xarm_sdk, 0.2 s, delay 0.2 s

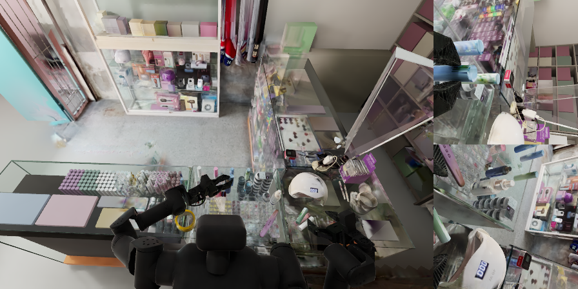R 267 -444 177, 76 29 -59, 37 -93 3, 95. L 495 -59 81, 56 -80 -20, -82 -57 0, 20. Camera -108 -3 1114, 64 3 -77, 4 -100 0
right.set_servo_cartesian([266.7, -444.3, 177.5, 176.9, -54.1, 24.4])
right.set_gripper_position(850)
left.set_servo_cartesian([495.0, -59.1, 81.3, -178.8, -78.3, -56.2])
left.set_gripper_position(178)

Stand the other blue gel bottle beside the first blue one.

left.set_servo_cartesian([493.8, -60.0, 75.2, -178.2, -77.9, -56.8])
left.set_gripper_position(358)
